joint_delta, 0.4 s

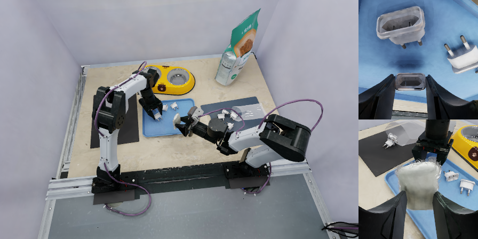R joints 55 77 12 65 1 -1, 213 -10 144, 59 80 -1, 80 -59 1, 34. L joints -26 124 96 -63 4 -56, 332 98 33, -6 -6 -100, 50 -86 2, 38. Camera -190 12 889, 49 -3 -87, -10 -99 -2

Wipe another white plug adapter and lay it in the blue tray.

R500500500500500500466 L504517497510486499462
